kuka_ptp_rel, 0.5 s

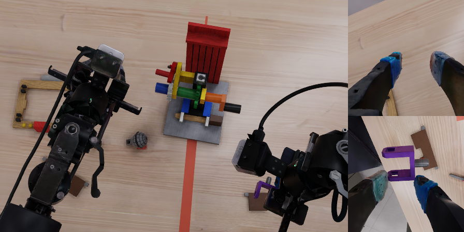R joints 44 63 -66 119 66 17 -76, 182 -141 180, -6 16 -99, 94 -32 -11, 28. L joints -7 -21 16 89 -7 -1 30, 395 157 155, 85 -10 -51, -26 -93 -25, 29. Camera 45 9 909, 33 3 -94, 9 -100 0

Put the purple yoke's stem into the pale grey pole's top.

R: PTP_REL {A1 2.46, A2 0.44, A3 -2.92, A4 -0.01, A5 0.36, A6 -0.48, A7 1.14}
R: GRIP(0.0)
L: PTP_REL {A1 0.31, A2 -5.09, A3 11.20, A4 3.39, A5 19.31, A6 2.07, A7 -14.21}
L: GRIP(30.1)
